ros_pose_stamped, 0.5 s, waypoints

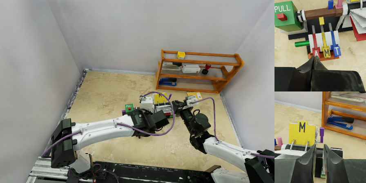R 352 -136 192, 93 38 3, 38 -93 1, 15. L 234 40 171, 73 7 -67, 8 -100 -1, 0. Camera -83 53 819, 62 4 -79, 8 -100 2
right_pose: {position: {x: 0.3519, y: -0.1363, z: 0.1922}, orientation: {x: -0.685, y: -0.135, z: -0.703, w: 0.135}}
right_gripper: {position: 0.0148}
left_pose: {position: {x: 0.2340, y: 0.0396, z: 0.1713}, orientation: {x: -0.914, y: -0.036, z: -0.403, w: 0.021}}
left_gripper: {position: 0.0000}

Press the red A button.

right_pose: {position: {x: 0.3452, y: -0.1401, z: 0.1882}, orientation: {x: -0.691, y: -0.137, z: -0.698, w: 0.131}}
right_gripper: {position: 0.0154}
left_pose: {position: {x: 0.2345, y: 0.0388, z: 0.1710}, orientation: {x: -0.914, y: -0.037, z: -0.403, w: 0.017}}
